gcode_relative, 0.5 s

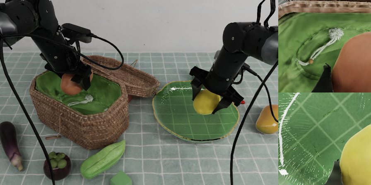R 466 -168 81, 14 11 -98, -66 -73 -18, 59. L 491 180 137, 27 -16 -95, -53 -85 -1, 65. Camera 13 23 526, 74 -1 -67, -1 -100 1

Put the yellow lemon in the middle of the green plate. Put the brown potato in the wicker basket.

T1 G91 G1 X14.5 Y5.7 Z-22.9 A0.0 B-0.2 C2.0 S47.6
T2 G91 G1 X0.1 Y-2.5 Z-52.0 A0.0 B0.0 C0.0 S49.2
